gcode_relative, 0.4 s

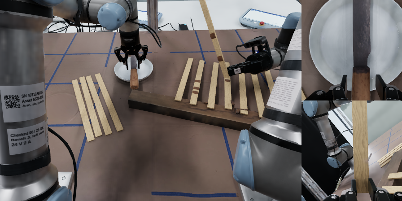R 424 -262 150, -46 89 6, 68 40 -61, 23. L 585 92 65, -3 0 -100, 10 -99 0, 45. Camera -149 -14 601, 70 3 -71, 2 -100 -3

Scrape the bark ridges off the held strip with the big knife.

T1 G91 G1 X0.0 Y0.0 Z0.0 A0.0 B0.0 C0.0 S0.0
T2 G91 G1 X0.1 Y0.0 Z-1.0 A0.0 B-0.1 C-0.3 S5.9
